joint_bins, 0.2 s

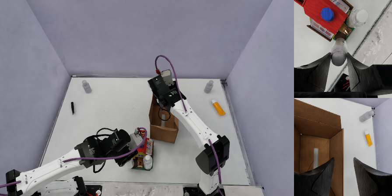R joints 35 107 110 -56 42 11, 421 -154 256, 74 -32 -59, -6 -90 42, 40. L joints -60 67 63 -51 1 -1, 141 66 178, 28 -49 -82, -86 -51 2, 35. Camera -86 -35 980, 56 2 -83, 2 -100 -1

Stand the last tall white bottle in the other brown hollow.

128 128 128 128 128 128 117 128 128 128 129 128 128 0
